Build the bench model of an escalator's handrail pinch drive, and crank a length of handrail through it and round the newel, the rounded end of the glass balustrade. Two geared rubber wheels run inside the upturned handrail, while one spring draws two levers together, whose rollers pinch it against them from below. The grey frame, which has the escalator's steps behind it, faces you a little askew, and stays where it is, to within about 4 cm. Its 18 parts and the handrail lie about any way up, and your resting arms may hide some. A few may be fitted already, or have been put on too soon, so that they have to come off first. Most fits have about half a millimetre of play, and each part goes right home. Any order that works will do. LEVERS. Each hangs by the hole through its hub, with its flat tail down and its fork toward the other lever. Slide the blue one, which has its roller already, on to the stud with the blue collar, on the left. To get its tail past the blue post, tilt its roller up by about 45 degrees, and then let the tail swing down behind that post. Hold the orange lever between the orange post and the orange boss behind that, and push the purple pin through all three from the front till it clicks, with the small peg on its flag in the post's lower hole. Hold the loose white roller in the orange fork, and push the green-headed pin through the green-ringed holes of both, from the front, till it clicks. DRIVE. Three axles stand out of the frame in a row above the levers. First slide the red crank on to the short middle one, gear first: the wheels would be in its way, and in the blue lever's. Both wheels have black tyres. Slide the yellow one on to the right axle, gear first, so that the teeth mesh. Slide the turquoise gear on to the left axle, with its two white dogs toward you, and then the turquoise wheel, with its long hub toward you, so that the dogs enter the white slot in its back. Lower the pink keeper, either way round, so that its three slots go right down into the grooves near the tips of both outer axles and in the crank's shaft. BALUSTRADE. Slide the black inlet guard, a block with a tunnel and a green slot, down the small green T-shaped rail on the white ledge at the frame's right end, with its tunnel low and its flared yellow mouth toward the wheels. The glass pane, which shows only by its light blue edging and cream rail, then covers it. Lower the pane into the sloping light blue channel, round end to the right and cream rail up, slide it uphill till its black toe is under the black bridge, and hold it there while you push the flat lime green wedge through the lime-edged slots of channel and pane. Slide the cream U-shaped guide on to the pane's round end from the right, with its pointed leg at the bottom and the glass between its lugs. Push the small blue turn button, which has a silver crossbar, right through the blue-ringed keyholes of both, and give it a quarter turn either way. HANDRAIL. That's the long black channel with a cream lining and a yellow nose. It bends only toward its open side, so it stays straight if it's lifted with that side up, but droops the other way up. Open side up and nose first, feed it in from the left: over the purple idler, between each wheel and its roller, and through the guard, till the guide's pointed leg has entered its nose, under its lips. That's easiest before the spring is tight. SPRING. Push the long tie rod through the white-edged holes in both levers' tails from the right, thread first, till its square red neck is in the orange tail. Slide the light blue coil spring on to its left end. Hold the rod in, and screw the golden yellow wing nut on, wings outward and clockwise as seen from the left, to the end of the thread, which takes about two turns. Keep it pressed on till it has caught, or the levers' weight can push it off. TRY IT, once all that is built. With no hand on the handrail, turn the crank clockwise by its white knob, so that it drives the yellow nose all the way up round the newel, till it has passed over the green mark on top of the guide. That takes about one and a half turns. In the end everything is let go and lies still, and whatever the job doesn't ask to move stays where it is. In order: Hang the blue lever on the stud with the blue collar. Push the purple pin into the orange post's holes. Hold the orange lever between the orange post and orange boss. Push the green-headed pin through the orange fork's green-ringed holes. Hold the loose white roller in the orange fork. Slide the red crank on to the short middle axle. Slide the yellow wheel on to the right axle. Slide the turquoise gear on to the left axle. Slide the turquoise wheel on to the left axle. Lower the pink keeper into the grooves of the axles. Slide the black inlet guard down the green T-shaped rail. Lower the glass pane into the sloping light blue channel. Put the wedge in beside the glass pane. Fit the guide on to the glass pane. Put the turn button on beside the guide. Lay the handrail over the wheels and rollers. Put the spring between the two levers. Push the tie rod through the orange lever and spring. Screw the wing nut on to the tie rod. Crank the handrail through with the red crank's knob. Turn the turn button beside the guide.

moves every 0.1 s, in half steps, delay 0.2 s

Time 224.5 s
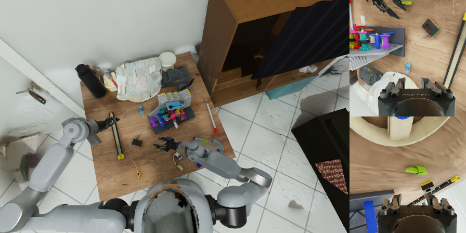C569 R462806321420550531449470419055e603763256 L414757339529584545421548462036e351698224

R465506490515488494500 L502496500
R463508492521486492500e482498536
R459504488519484494500e480496538
R470504495513488495500
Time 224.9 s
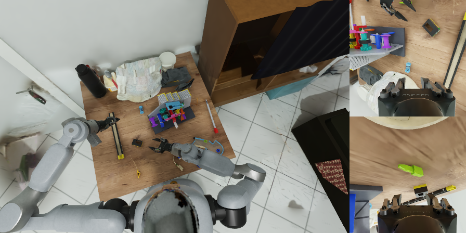C569 R453808319419550530458485411055e598765262 L414757340530584545421548462036e351698224

R474502497508492497500
R478502498508494499500
R480502498506494499500
R484504498504496498500
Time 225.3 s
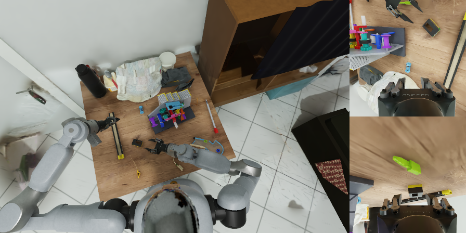C569 R447809318418550528464494407055e594765267 L414757340530584545421548462036e351698224

R486502501504496498500
R486502499504496498500
R486500501506496499500
R488500499
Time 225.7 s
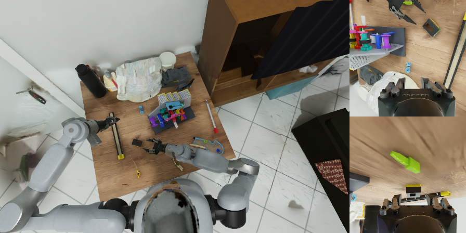C569 R444809318418550527467498406055e592765269 L414757340530584545421548462036e351698224

R494502499
Re501494510
Re501494510
hold
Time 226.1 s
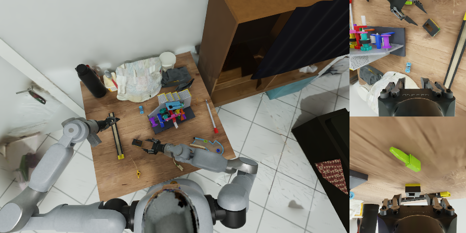C569 R443809318418550527468500405055e591765270 L414757340530584545421548462036e351698224

hold
hold
R487510505
R475518509502498502500
R471518509
